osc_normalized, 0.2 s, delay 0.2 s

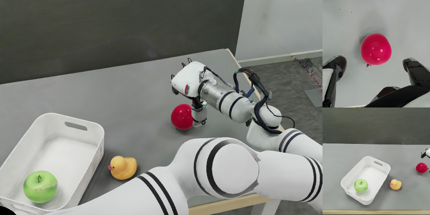R 414 -109 105, 32 -7 -94, 92 28 29, 90, tips 28 10 155, 25 128 165, 3 66 88, -17 69 82, -36 70 77. Camera -274 154 849, 67 -18 -72, -26 -96 0

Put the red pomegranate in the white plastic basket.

[0.025, -0.003, -0.056, -0.001, -0.002, 0.001, -0.99, 0.000, 0.000, 0.000, 0.000, 0.000, 0.000, 0.000, 0.000, 0.000, 0.000, 0.000, 0.000, 0.000, 0.000, 0.000]
